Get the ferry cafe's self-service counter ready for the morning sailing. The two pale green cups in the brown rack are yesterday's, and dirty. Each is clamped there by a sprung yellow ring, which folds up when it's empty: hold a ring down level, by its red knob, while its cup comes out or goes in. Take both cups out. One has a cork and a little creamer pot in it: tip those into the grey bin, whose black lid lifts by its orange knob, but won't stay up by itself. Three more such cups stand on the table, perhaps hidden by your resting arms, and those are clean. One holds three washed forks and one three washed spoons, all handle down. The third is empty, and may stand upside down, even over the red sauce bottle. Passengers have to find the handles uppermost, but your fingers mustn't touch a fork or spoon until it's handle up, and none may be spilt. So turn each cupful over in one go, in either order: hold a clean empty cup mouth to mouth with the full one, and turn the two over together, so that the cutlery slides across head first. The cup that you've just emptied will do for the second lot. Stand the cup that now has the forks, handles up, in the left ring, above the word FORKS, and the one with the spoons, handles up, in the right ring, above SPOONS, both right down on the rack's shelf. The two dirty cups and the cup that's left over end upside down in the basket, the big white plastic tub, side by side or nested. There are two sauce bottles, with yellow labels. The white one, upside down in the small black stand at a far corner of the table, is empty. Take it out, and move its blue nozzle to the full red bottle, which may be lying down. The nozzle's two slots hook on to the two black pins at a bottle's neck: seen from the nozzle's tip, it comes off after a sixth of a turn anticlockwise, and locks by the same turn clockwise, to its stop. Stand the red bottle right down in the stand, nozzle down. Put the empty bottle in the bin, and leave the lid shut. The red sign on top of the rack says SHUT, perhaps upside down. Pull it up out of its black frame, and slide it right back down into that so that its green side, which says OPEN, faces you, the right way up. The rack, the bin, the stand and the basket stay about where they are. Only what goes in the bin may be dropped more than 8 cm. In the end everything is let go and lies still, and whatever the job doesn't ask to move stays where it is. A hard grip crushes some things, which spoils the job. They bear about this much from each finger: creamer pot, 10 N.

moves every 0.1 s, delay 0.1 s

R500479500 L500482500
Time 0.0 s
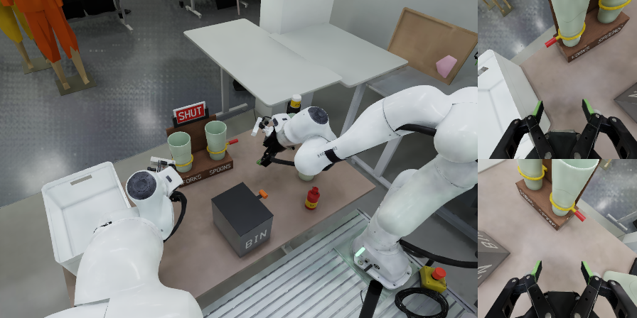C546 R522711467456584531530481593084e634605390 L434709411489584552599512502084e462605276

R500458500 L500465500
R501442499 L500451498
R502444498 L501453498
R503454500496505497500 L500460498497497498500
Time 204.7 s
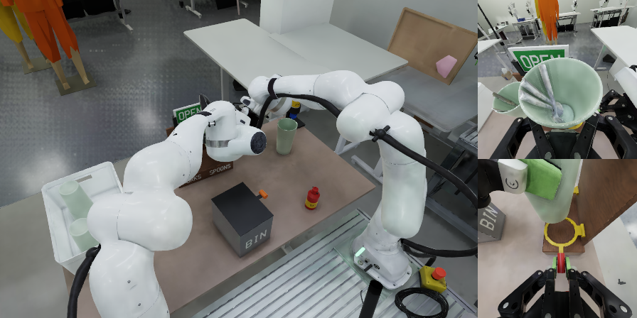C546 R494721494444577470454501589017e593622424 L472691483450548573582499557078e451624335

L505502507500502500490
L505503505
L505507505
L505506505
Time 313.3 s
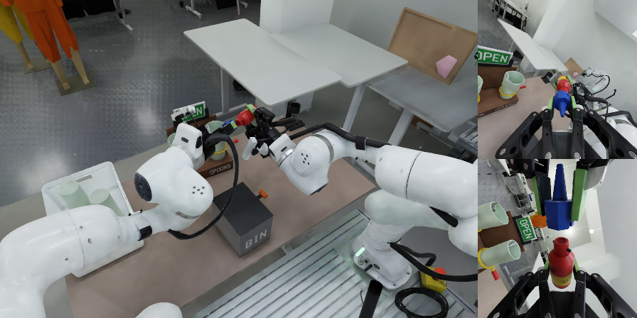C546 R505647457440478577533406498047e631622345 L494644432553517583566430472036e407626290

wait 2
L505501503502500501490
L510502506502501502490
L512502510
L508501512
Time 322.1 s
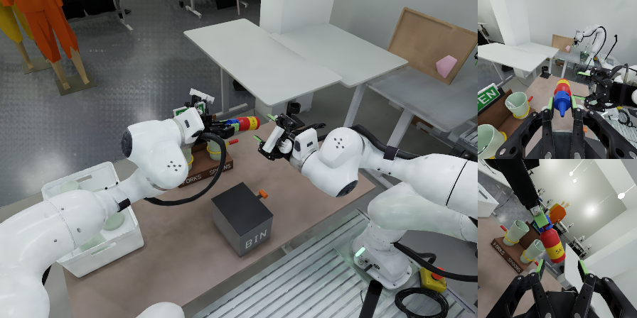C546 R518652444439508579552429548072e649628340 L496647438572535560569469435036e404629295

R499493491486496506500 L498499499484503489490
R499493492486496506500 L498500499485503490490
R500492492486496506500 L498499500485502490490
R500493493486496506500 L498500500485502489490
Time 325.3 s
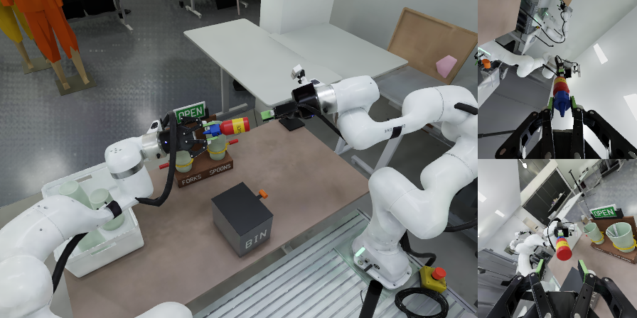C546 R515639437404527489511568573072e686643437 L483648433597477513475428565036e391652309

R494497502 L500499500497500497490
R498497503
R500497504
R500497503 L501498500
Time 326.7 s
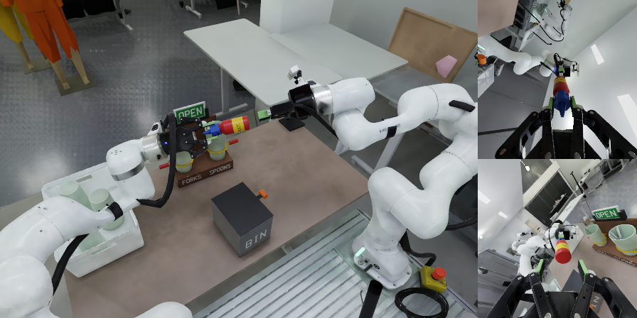C546 R510641437403522488507569572072e681639439 L483647433596474513472431567036e390653309

R485505497
R488502501
R485504499
R486503496
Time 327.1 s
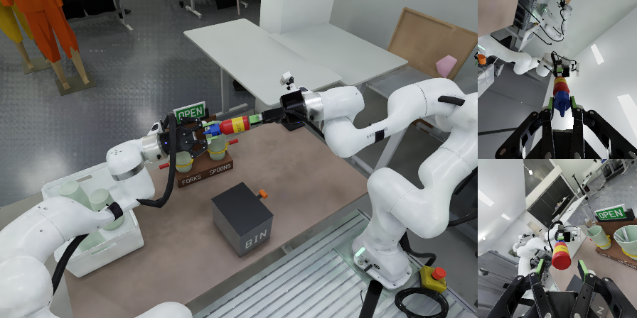C546 R504643436403520488506569572072e674633439 L483647433596474513472431567036e390653309

R493501500
R495501501
R494502500
R491502498
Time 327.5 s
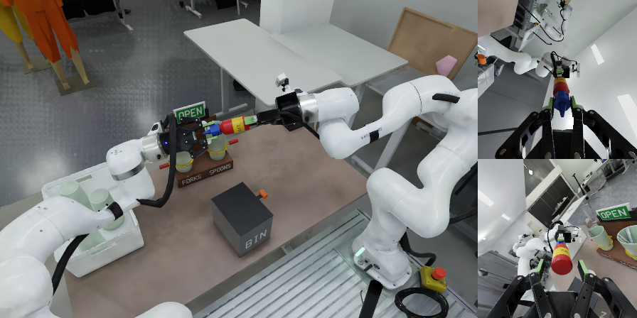C546 R502644436403520488506569572072e670630439 L483647433596474513472431567036e390653309

R491501499
R492501499
R494501500
R497501500
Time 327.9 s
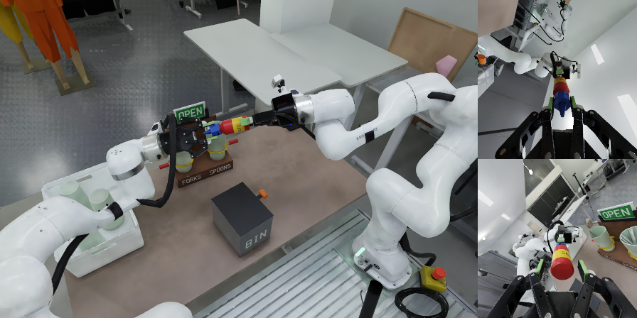C546 R499644435403520488506569572072e667628439 L483647433596474513472431567036e390653309

hold
hold
hold
R500500499500500500460
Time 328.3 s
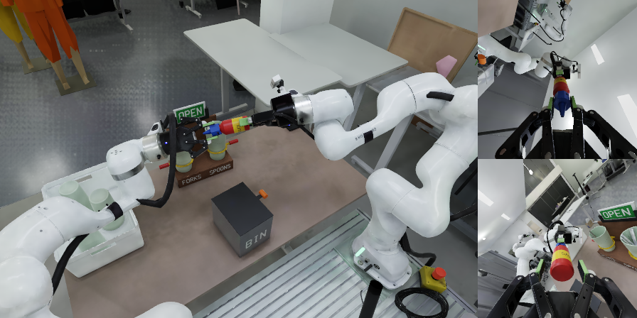C546 R499644435403520488506569572072e666627439 L483647433596474513472431567036e390653309

R500500500500500500460
R500500500500500500460
R500500500500500500460
R500500500500500500460
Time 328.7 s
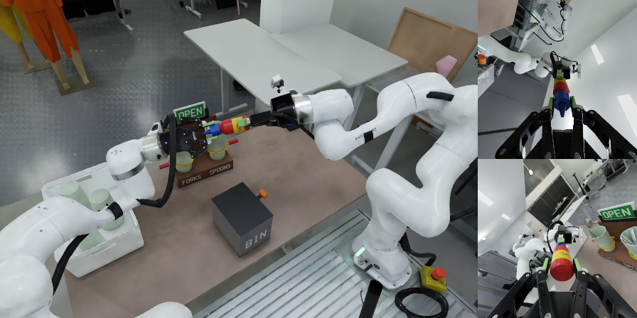C546 R499644435403520488506569572050e666627439 L483647433596474513472431567036e390653309

R500500499500499500460
R500500499500499500460
R500500499500500500460
hold
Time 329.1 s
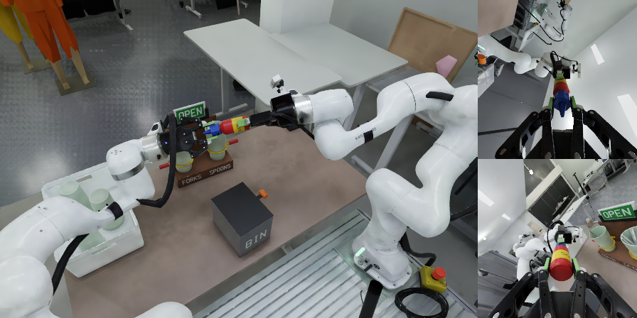C546 R499644435403520488505569572047e666628440 L483647433596474513472431567036e390653309

hold
hold
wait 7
L500500501506498501490
L500500501513497502490
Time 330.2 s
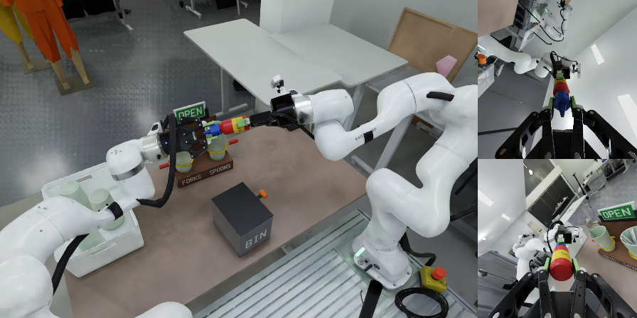C546 R499645435403520488506569572047e666627439 L483648433596475513472429564036e390653309

L500500501509498501490
L500500501504499500490
hold
hold
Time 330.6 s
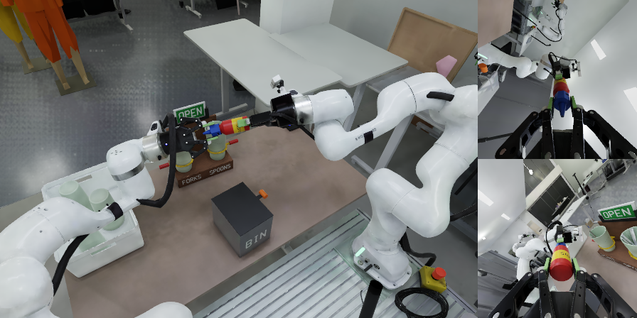C546 R499644435403520488506569572047e666627439 L483648433596474513472424559036e390654309

hold
L500499501501499500526
L500500501501499500526
L500500501500500500526
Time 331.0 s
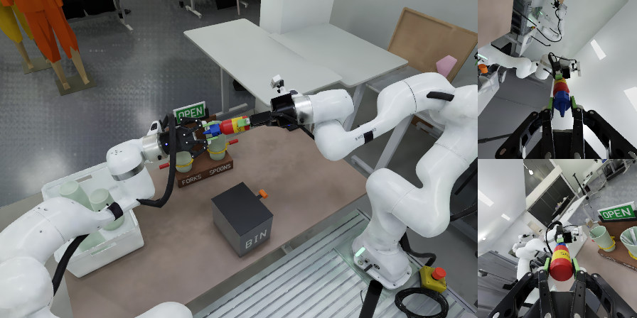C546 R499644435403520488506570571047e666627439 L483647433596474513472423558039e390654309

L500500499498501500520
R500499504 L499500498499501500512
R500499503
hold
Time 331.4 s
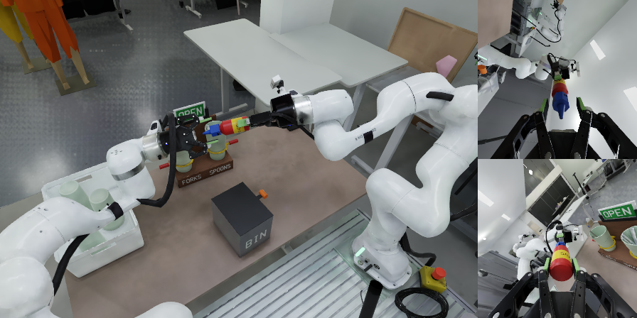C546 R499644435403520488506569572047e666627439 L483647433596474513472424558063e390655309

hold
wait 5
L491502499
L482504498
L474506496
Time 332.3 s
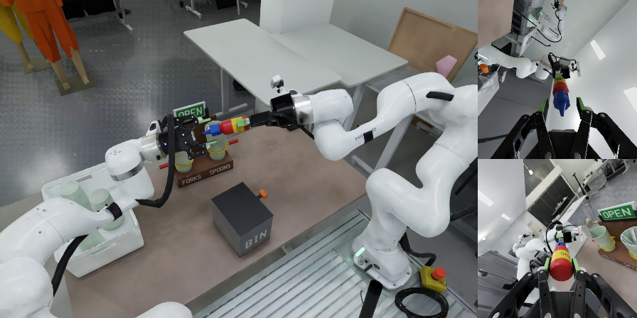C546 R499644435403520488506569572047e666627439 L480648433596475513472424559063e389655308

L475505496
L477504498
L476504498
R507504512503499497490 L486502499
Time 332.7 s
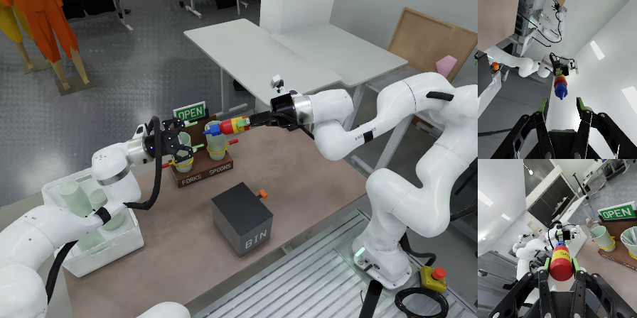C546 R499644435403520488506569572047e668630440 L469650431596475513472424559063e388656305

R514508524505499493490 L496500499
R519509533505499491490 L504499501
R518508529505498492490 L502500502
R514508525505498492490
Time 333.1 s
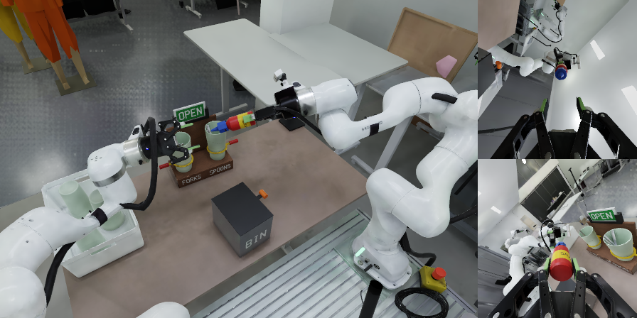C546 R505647445405530489511564576047e675638444 L469651431596475513472424559063e387657304

R514508527505498492490
R515508528505498492490
R516508527505497492490e510512500
R516508526505497492490e508507498
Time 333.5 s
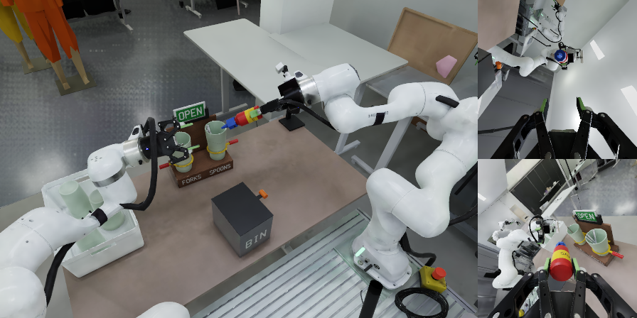C546 R511651457410543489517556581047e680647447 L468651431596475513472424559063e387657304

R516507526505498492490
R516507527504498492490
R516507527504497493490
R516507527504496492490
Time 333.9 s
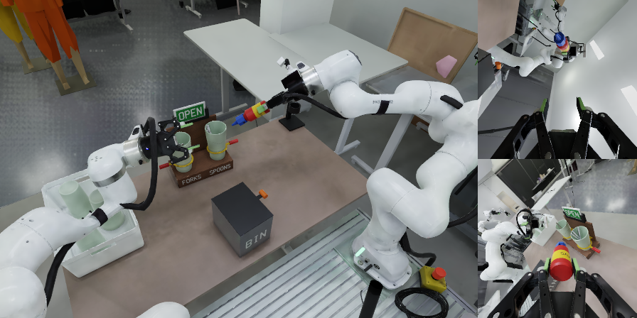C546 R519655471417555491521546586047e683650447 L468651431596474513472424559063e387657304

R515506526504496492490
R515505527504496492490
R514505527504497493490e495491498
R514507527504496492490e494488497
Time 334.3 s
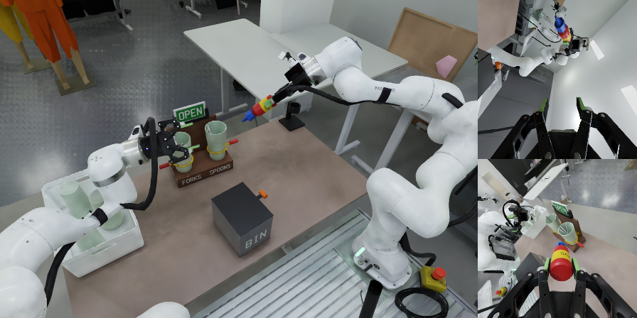C546 R526658483425565491522538590047e682650447 L468651431596474513472424559063e387657304

R514506527504496491490
R515504528504496491490
R514504528504496492490
R514505528504496492490
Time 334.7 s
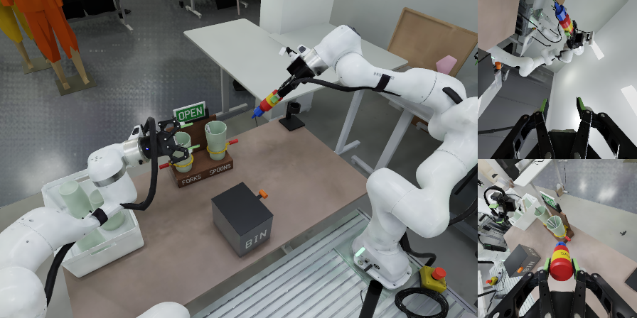C546 R533660494433574492522530593047e680646447 L468651431596474513472424559063e387657304

R514504528504497492490
R514503529503496492490
R514504529503496492490
R514504529503496492490e482486502
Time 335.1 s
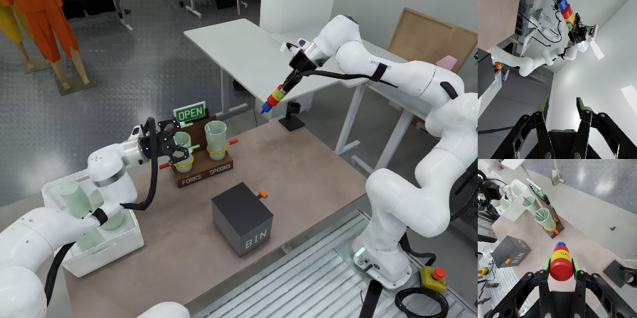C546 R541662508444582493521522595047e675643448 L468651431596474513472424559063e387657304

R513503528504496492490e481485501
R514502528503495491490
R514502528503495491490
R514504530503495492490
